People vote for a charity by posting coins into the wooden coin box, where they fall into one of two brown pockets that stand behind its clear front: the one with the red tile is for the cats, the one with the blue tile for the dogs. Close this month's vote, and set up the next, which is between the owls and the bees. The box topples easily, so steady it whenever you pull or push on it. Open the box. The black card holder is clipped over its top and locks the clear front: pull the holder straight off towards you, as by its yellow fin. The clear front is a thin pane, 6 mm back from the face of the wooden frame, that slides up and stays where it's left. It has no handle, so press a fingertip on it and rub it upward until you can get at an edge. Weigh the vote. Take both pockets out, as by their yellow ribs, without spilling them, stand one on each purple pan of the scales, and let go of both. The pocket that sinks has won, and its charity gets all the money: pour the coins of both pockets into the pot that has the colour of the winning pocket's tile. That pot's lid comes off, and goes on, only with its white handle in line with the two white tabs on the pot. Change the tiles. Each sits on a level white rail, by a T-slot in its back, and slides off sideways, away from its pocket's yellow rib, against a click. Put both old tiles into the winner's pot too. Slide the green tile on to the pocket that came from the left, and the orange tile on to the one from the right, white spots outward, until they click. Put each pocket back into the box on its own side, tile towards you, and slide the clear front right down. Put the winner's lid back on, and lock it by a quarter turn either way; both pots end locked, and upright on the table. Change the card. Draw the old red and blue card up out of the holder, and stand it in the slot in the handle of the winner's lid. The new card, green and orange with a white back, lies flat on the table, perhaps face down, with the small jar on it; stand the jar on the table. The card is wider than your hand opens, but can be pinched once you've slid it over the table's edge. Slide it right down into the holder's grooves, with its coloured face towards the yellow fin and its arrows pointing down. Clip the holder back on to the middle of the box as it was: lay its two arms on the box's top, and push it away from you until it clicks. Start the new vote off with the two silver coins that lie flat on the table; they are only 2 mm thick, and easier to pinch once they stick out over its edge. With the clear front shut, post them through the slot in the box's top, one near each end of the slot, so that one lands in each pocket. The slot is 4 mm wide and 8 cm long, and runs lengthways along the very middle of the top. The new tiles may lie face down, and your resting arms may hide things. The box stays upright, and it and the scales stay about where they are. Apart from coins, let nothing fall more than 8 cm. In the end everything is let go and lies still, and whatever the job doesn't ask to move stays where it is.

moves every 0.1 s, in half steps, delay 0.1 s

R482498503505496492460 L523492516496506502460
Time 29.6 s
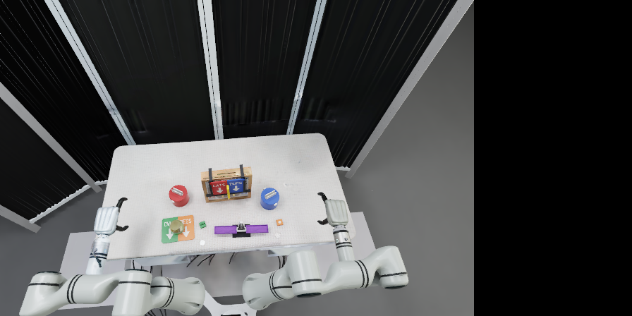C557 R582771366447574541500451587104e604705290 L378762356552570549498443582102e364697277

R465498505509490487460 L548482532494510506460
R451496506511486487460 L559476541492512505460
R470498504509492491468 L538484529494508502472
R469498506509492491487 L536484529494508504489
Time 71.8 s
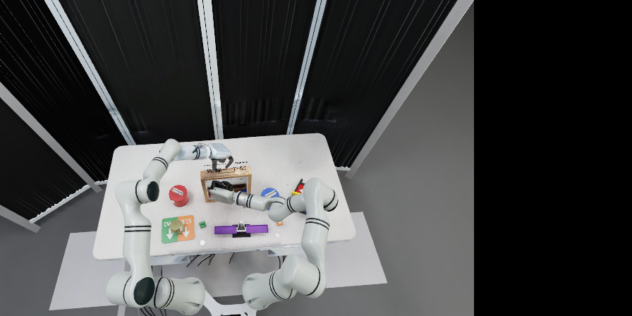C557 R476764394504553584404526488000e563695344 L478753404519585451581514557031e426673336

R500484498 L492534477492506505500
R500488494 L491534481492504505500
R503496488 L491534481493504508500
R505506484 L492534479493504508500
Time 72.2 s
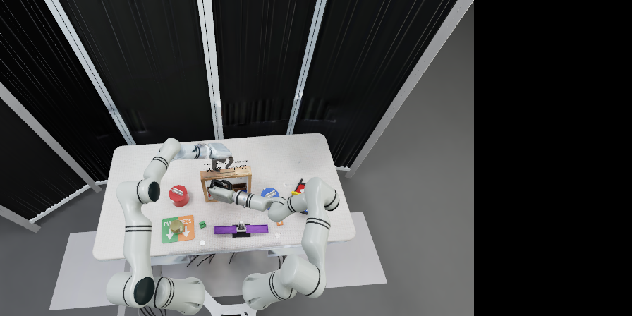C557 R476762393503552586404525489000e564694343 L478753404519585450581515556031e426674337

R505506486 L492534479494504506500
R503506490 L492534479494504506500
R502504494 L492534477494504506500
R502504496 L492534477494504506500
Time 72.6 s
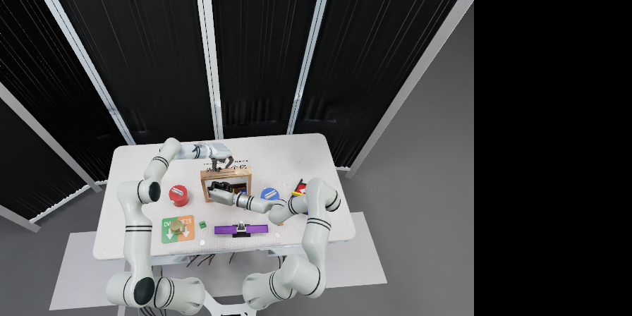C557 R476762392504552586404525489000e564695343 L478753404519585450581515556031e427675337

R502504496 L492534477494504506500
R502504498 L492534477494504506500
R502504498 L492534477494504506500
R502504498 L492534477494504506500
R502504498 L492534477494504506500
R502504498 L492534477494504506500
R502504498 L492534477494504506500
L492534477494504506500
L492534477494504506500
L492534477494504506500
L492534477494502506500
R504514480498500502518 L492534477494502506500
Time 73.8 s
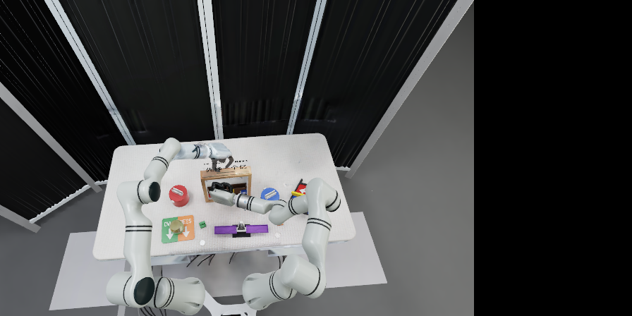C557 R477762391504552585404525489000e565696343 L478753404519585451581515556031e427675337

R509528463498502504518 L492534477494504506500
R518550473491502507511 L492534477493504508500
R526562496487504513500 L492534477493504508500
R524550506493502511500 L492534477494504506500
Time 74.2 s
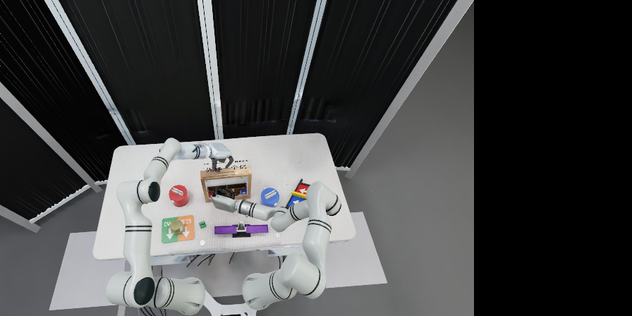C557 R480771387502557582402518490013e567703342 L478753404519585451581515556031e426674337

R522550504491502511500 L492534477494504506500
R522552506491502513500 L492534477494504506500
R522550504493502510500 L492534477494504506500
R510526501498500506500 L492534477494504506500
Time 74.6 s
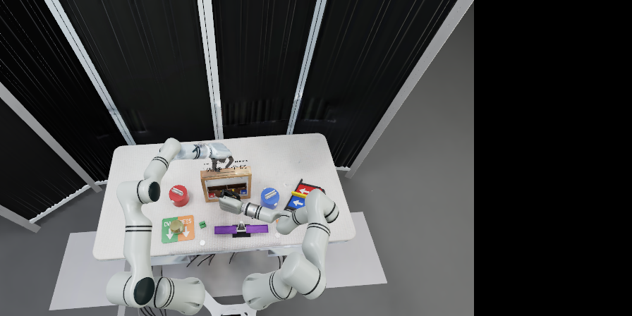C557 R485782388498563578401509490013e567712340 L478753404519585451581515556031e427674337

R508520503498500506500 L492534477494504506500
R510524503496500506500 L492534477494504506500
R512526501496502506500 L492534477494504506500
R510518503 L492534477494504506500
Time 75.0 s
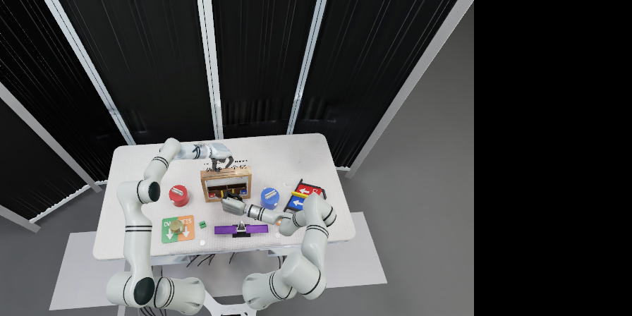C557 R487787389496565576401505491013e566717339 L478753404519585451581515556031e426674337

R508516503498500504500 L492534477494504506500
R506514502 L492534477494504506500
R506512502498500502500 L492534477494504506500
R506512500496500504500 L492534477494504506500
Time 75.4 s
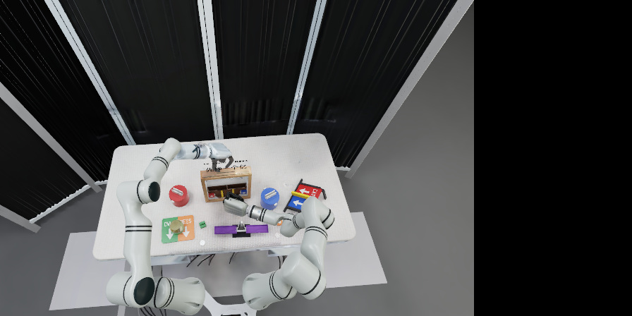C557 R488790389495567574400502491013e566720338 L478753404519585451581515556031e426674337

R506512502 L492534477494504506500
R502508500 L492534477494504506500
R500504500 L492534477494504506500
L492534477494504506500
